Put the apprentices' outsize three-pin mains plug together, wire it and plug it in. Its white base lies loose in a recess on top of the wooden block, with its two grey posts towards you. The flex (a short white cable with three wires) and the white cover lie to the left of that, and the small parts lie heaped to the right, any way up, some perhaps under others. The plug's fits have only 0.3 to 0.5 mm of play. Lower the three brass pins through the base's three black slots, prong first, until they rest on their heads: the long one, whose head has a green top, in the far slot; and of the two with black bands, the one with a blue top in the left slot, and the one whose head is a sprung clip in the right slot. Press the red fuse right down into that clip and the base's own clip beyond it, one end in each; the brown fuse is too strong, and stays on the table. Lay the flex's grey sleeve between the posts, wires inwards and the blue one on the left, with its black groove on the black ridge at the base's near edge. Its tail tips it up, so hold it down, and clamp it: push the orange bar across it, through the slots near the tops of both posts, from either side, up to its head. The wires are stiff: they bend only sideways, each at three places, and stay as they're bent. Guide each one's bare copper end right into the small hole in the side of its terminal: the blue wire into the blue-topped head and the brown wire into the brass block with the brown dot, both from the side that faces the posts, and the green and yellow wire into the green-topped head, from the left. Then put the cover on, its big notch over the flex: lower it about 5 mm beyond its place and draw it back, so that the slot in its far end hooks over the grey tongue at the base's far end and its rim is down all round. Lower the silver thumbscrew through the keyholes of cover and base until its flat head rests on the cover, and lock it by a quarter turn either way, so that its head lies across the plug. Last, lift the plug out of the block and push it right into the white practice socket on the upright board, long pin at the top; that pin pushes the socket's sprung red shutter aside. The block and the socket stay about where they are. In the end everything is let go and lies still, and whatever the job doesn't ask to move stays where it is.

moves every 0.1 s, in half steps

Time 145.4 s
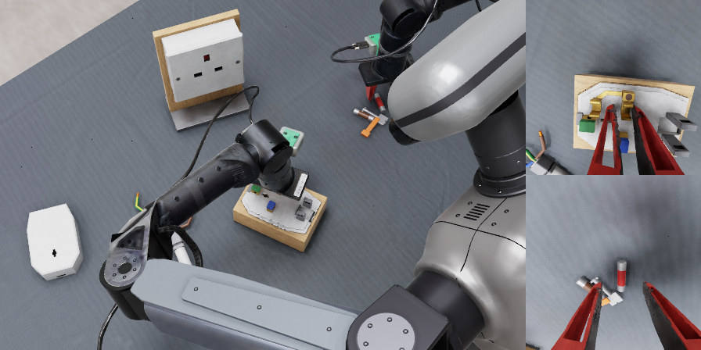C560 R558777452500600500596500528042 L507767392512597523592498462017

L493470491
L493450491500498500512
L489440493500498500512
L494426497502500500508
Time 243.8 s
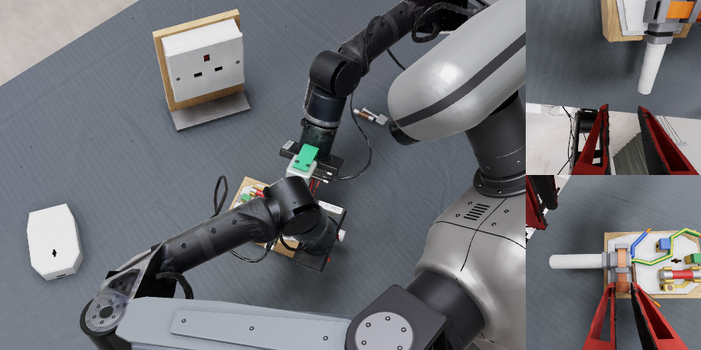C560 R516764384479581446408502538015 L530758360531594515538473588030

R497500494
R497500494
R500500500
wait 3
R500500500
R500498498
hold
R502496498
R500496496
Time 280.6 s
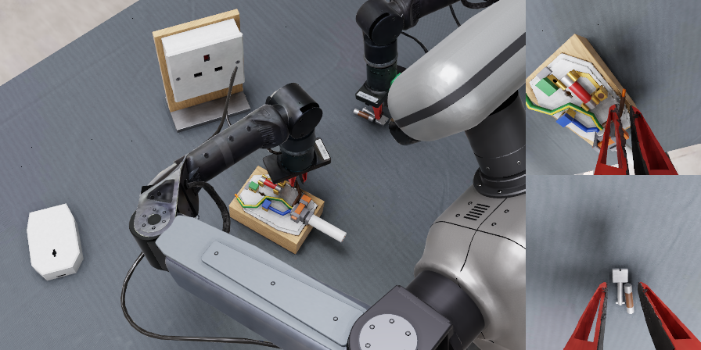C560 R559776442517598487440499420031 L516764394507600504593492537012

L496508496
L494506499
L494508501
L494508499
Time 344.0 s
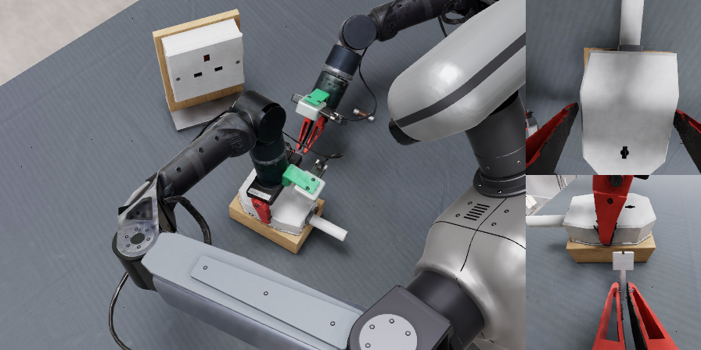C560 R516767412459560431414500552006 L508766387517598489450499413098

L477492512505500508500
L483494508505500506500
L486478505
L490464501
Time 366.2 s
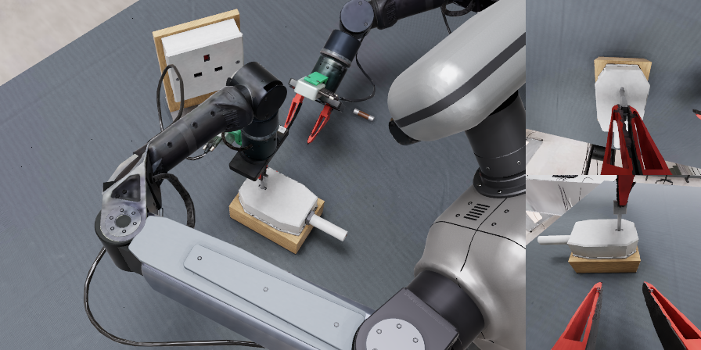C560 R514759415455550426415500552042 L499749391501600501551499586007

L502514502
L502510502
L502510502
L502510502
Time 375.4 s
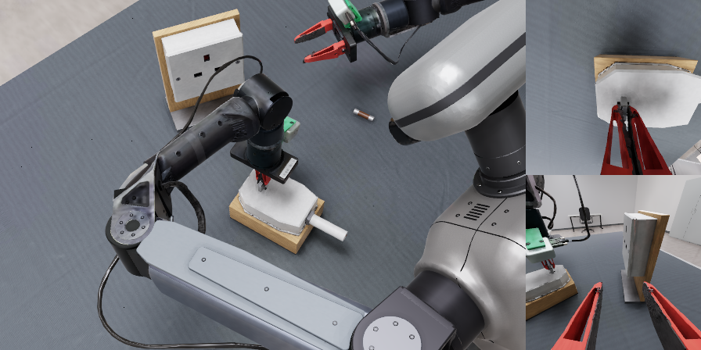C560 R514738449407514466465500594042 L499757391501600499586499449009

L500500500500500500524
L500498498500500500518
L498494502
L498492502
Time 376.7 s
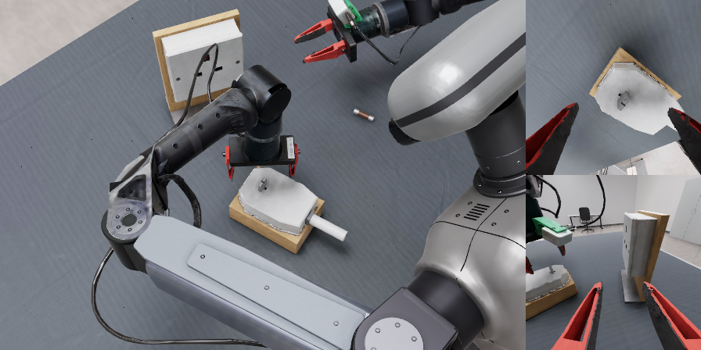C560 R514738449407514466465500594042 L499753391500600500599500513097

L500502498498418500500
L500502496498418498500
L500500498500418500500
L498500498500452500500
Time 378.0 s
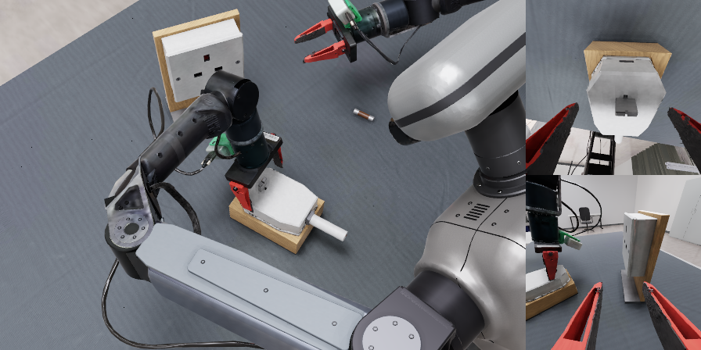C560 R514738449407514466465500594042 L501759390521597488551500586097

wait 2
L500506502
L500514500498500500500
L502520500
L502524500
L504522502
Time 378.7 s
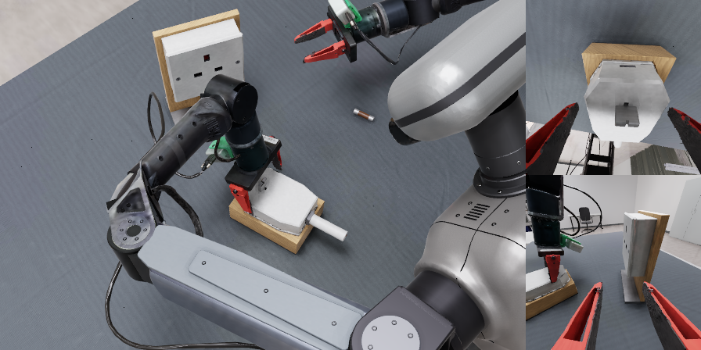C560 R514738449407514466465500594042 L501762390522597487550500587097

L502520502
L504520502
L504522500
L504514500
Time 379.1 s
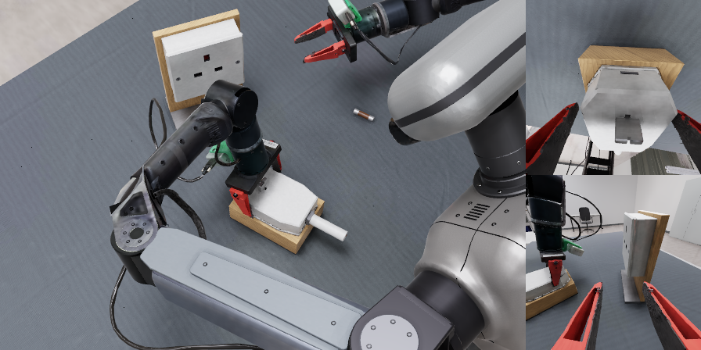C560 R514738449407514466465500594042 L501765389521597487550501587097

L502508502
L502502504500502500460
L502502502500502500460
L502502500498502500460
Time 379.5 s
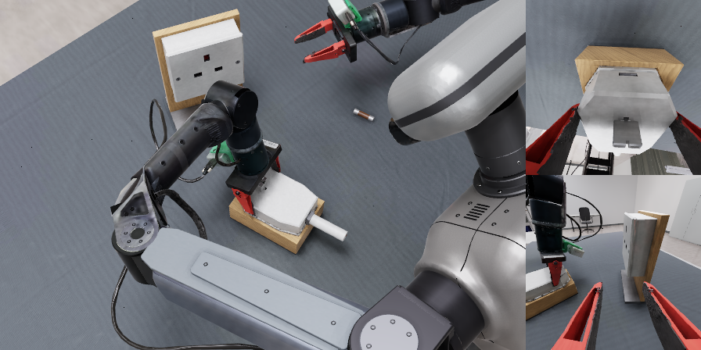C560 R514738449407514466465500594042 L501765390522597487550500586087

L502502500500500500460
L502502500500500500460
L500486498
L498470498
L498458498
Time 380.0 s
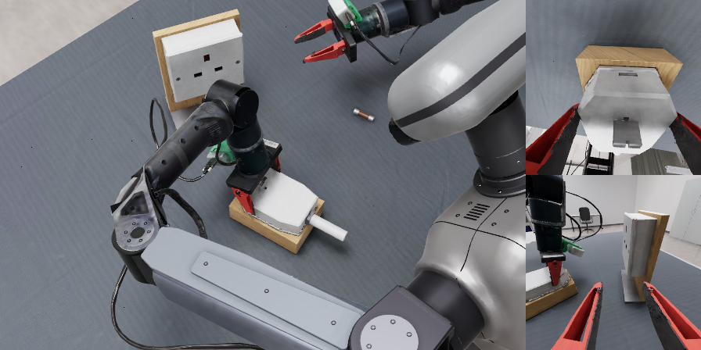C560 R514738449407514466465500594042 L501764390521597487550501586087

L500448500
L498444502
L498444502
L498432500
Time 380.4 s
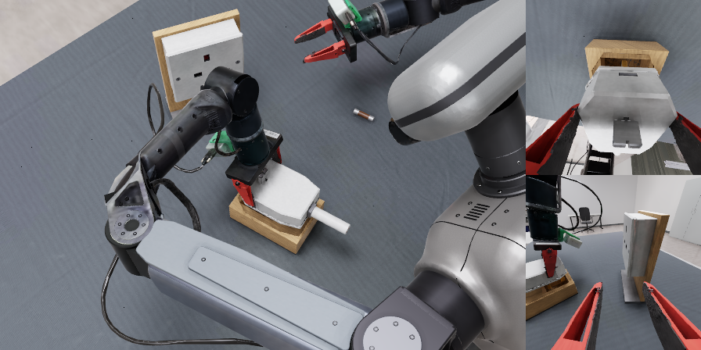C560 R514738449407514466465500594042 L501756390522597487550501586087

L496422500
L496442500
L496470502
L500490498
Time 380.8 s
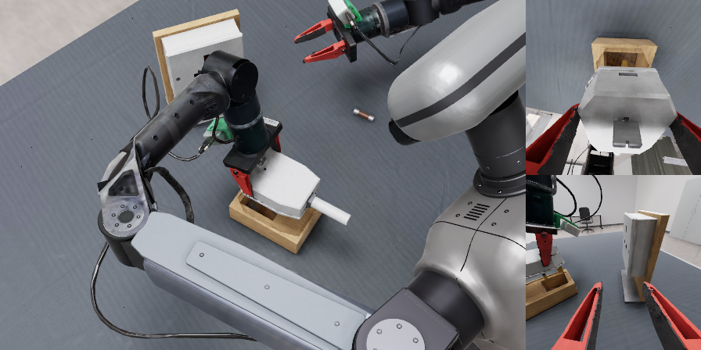C560 R514738449407514466465500594042 L501748390521597487551500586087

L502492498
L502492498
L500490498
L500490498
L498492500
L498496500
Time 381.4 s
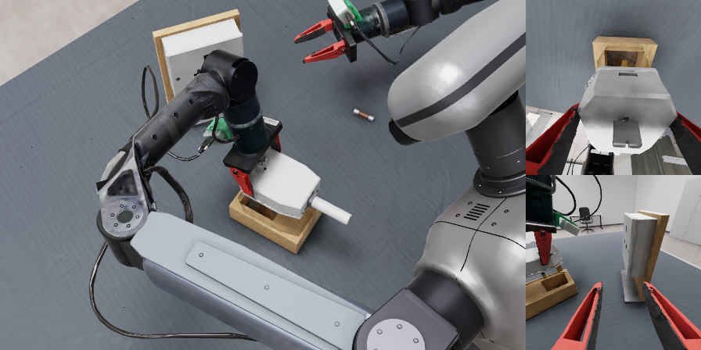C560 R514738449407514466465500594042 L501747390521597487550500586087

L500498500
hold
L493490511511504509490
L484480522522510518490
L479472530528512523490
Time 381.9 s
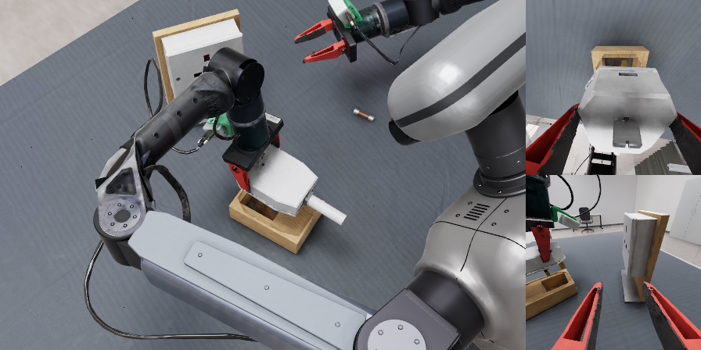C560 R514738449407514466465500594042 L499745392513599495554497584087

L481470530530512523490
L483472528528512523490
L481470528528512523490
L479470530528512523490
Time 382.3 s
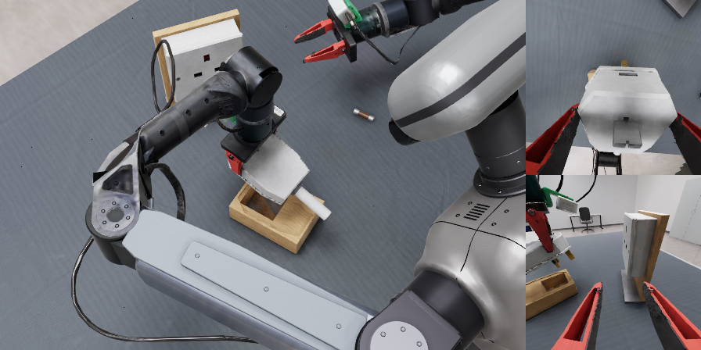C560 R514738449407514466465500594042 L496740397498599513562491578087

L479470532530512523490
L479470532530512523490
L479470530530512523490
L477468532531512525490
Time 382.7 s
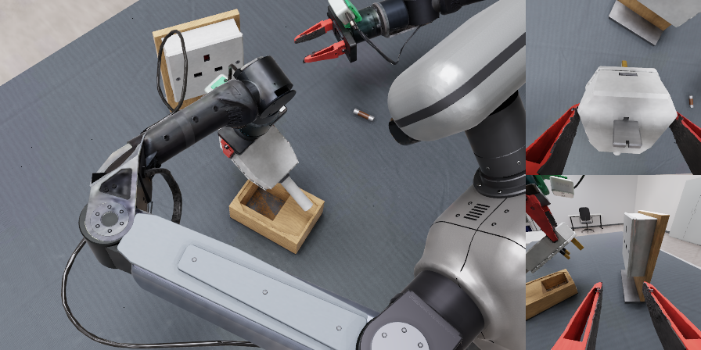C560 R514738449407514466465500594042 L493735402486594532570487570087

L477468532531512525490
L477466532531512525490
L477466532533512525490
L477468532533510525490
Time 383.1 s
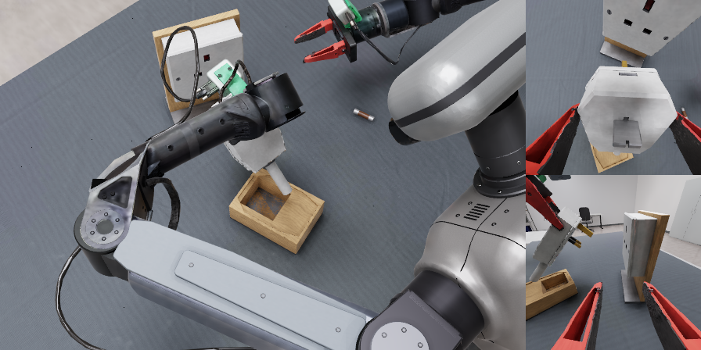C560 R514738449407514466465500594042 L489729407475582551578485561087

L477470530530510523490
L479476532531512525490
L477480534533512525490
L479494530530512523490
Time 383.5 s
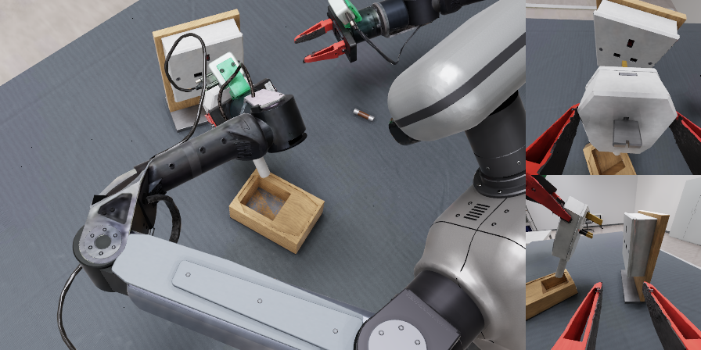C560 R514738449407514466465500594042 L486725413469567567585488552087

L481502528530510523490
L486500521522506516490
L490502519519506514490
L486500525526508518490
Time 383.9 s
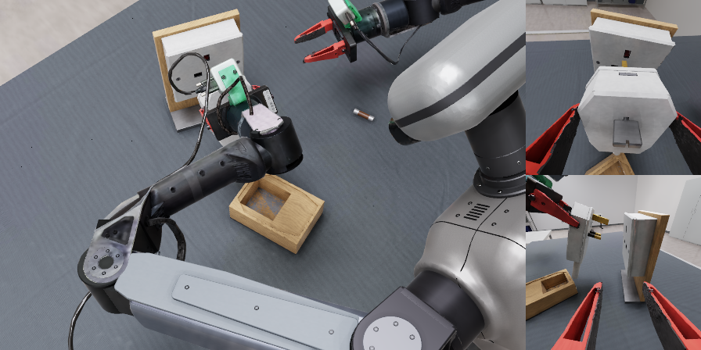C560 R514738449407514466465500594042 L484728416466554577589491545087

L484504524526508518490
L484510520520506516490
L482504520522504516490
L484498522522506516490
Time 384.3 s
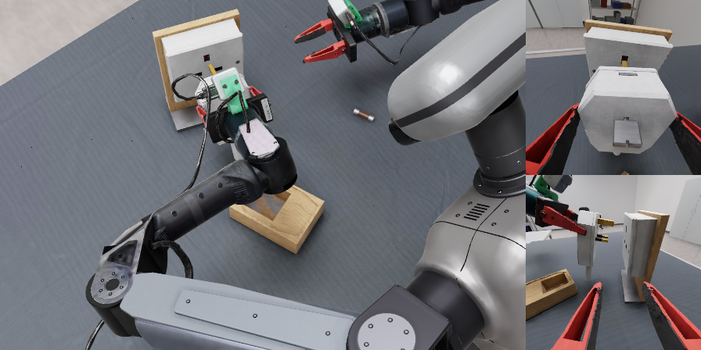C560 R514738449407514466465500594042 L482731419466542584591493540087

L488498517518504514490
L489498513515504513490
L491496513515504511490
L493496513513502511490
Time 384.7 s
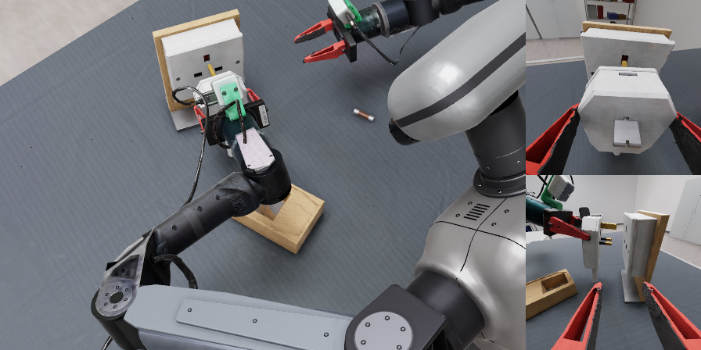C560 R514738449407514466465500594042 L481734421467536587593495537087

L491496513513502511490
L493494513513504511490
L495492511511504509490
L495492509509502509490
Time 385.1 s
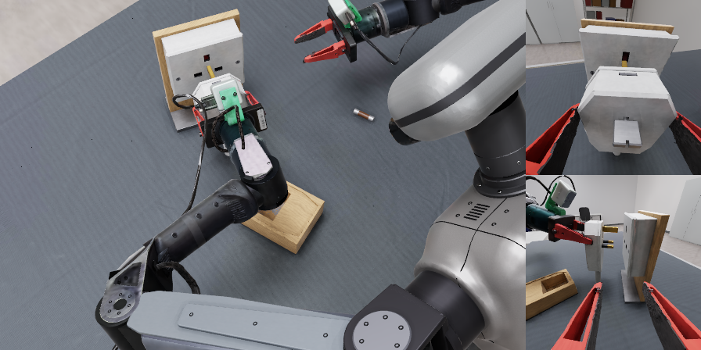C560 R514738449407514466465500594042 L480737421467533589593496536087

L495490509509500509490
L499488508509500507490
L499488508509502507490
L501486510509502507490
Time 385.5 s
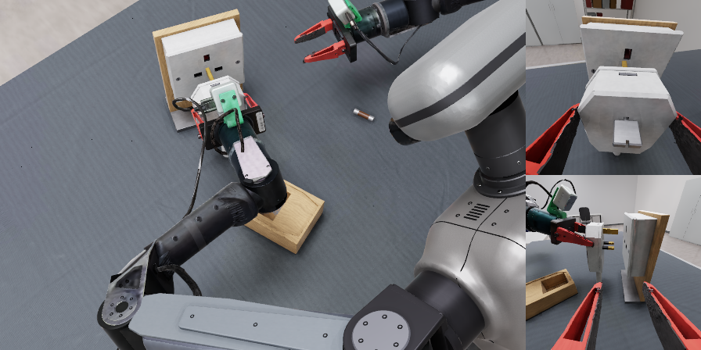C560 R514738449407514466465500594042 L480738421467532589593497536087

L499488508509502507490
L499488508509500507490
L501486508509502507490
L501486508509502507490
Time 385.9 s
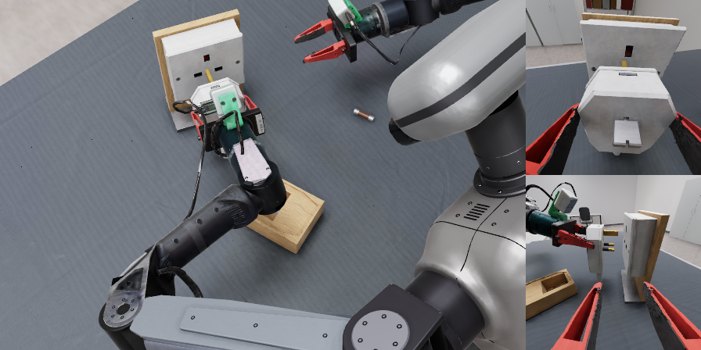C560 R514738449407514466465500594042 L479739421467531589593497536087

L501486510509502505490
L499486508509502507490
L501486508509502507490
L501486508509502507490
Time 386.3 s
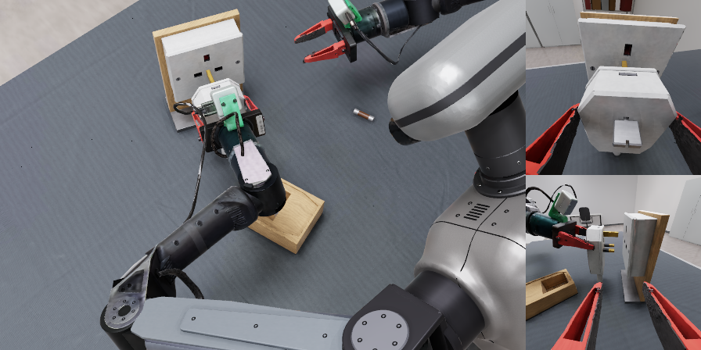C560 R514738449407514466465500594042 L479740422467531589593497535087

L501488508507500507490
L501486510507500507490
L503484510509502505490
L505482510509502505490
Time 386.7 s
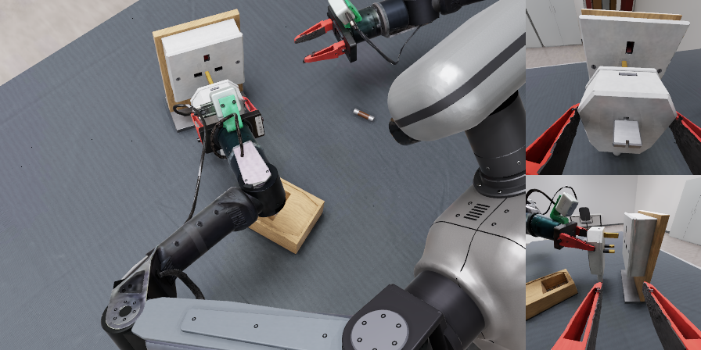C560 R514738449407514466465500594042 L479741422467531589593497536087

L503482510509502507490
L503482508507502507490
L503482508507502505490
L505486508506502503490
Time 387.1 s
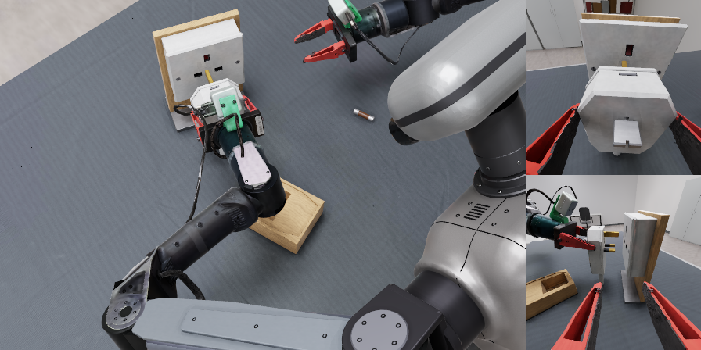C560 R514738449407514466465500594042 L479740422466529590593498536087

L505488508504502504490
L502494504
hold
hold
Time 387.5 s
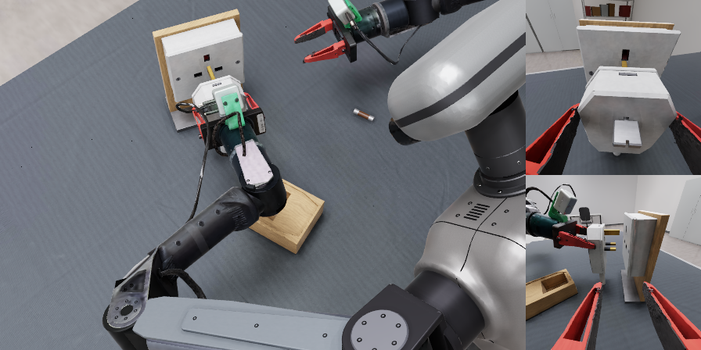C560 R514738449407514466465500594042 L480739423467527590594498535087

hold
L499496506
L499492510502500502490
L499490512
L503492510
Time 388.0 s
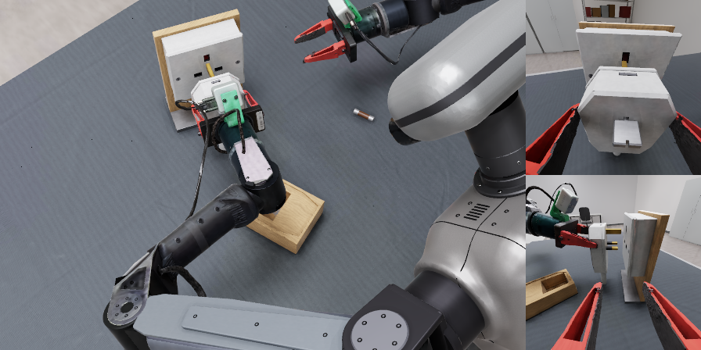C560 R514738449407514466465500594042 L479738424466526590594499535087

L501494508
L501494506502500502490
L498494504
L501496506
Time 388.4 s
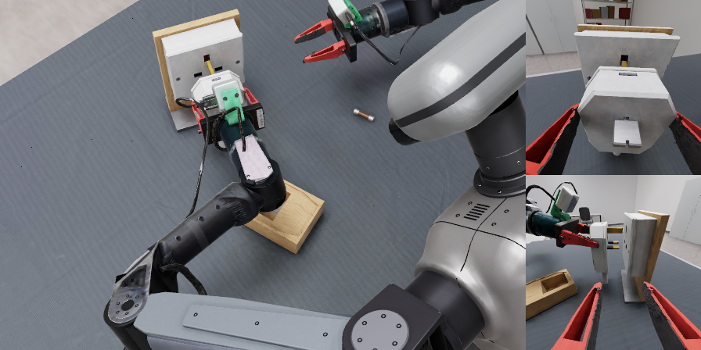C560 R514738449407514466465500594042 L479738425466526591594499535087

L499496506
L499496506
L501496506
L501496506
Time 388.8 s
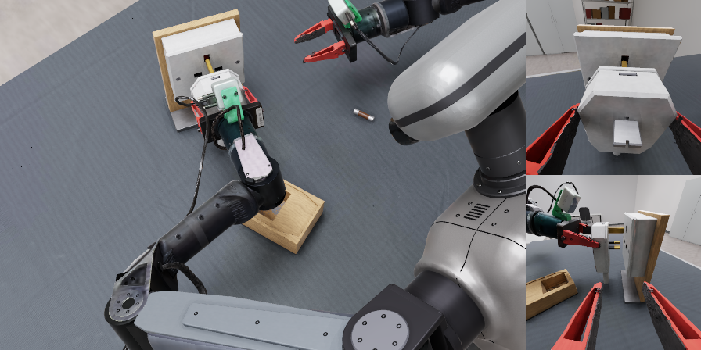C560 R514738449407514466465500594042 L479738426466526591594499535087

L500496504
L500496504
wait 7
L498500500
L498500502
hold
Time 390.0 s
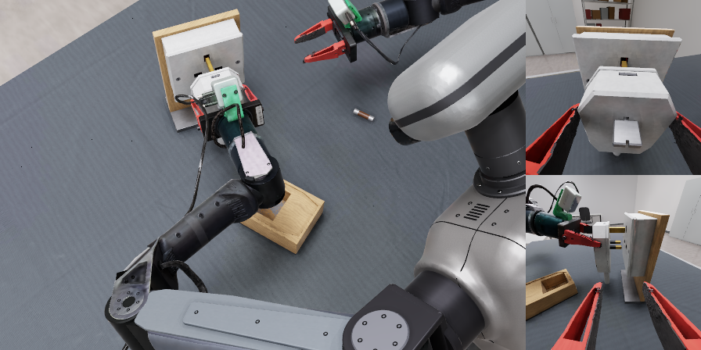C560 R514738449407514466465500594042 L479737426466525591594499535087

L498500504
L498500504
L498500504
L498500504
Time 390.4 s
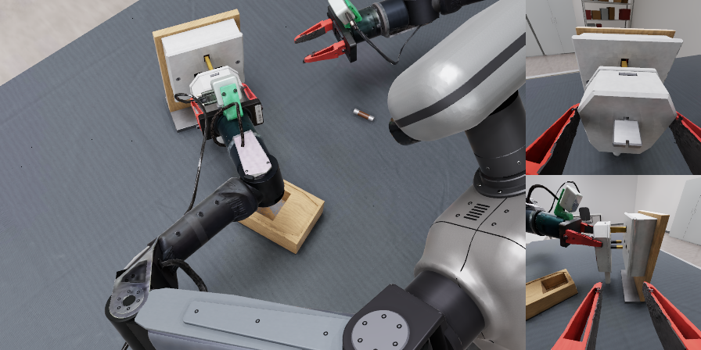C560 R514738449407514466465500594042 L478737427466525591594499535087

L498500504
L498500504
hold
L498502504
